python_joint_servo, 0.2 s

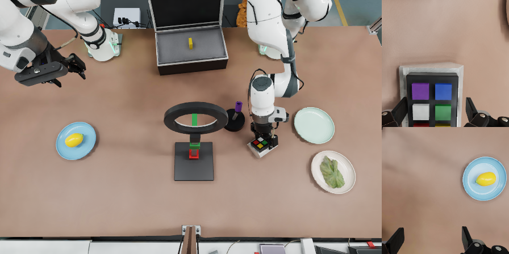R joints 12 -18 2 -125 2 106 -7, 440 -416 365, -1 0 -100, 35 -94 -1, 85. L joints -76 46 48 -128 -24 172 -139, 596 367 40, 44 26 -86, 72 46 51, 84. Camera 820 19 943, -33 -1 -94, 0 100 -1
right.servo_j([0.204, -0.320, 0.034, -2.188, 0.028, 1.854, -0.128])
right.gripper.move(0.085)
left.servo_j([-1.319, 0.798, 0.846, -2.235, -0.412, 3.009, -2.430])
left.gripper.move(0.084)

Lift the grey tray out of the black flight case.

left.servo_j([-1.328, 0.785, 0.851, -2.243, -0.412, 3.006, -2.430])
